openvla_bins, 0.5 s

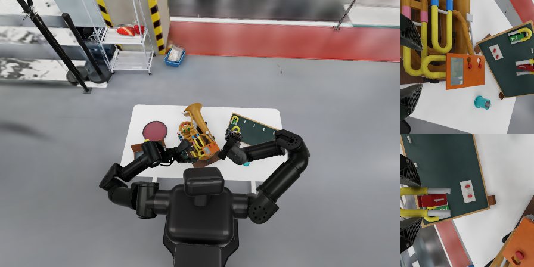R 222 -14 1324, 24 -28 93, -84 -54 5, 45. L -27 133 1328, 64 5 77, 45 79 -42, 54. Camera 1415, -1 -47 -88

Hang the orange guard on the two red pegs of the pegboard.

161 117 149 157 171 88 86 128 128 128 128 128 128 147
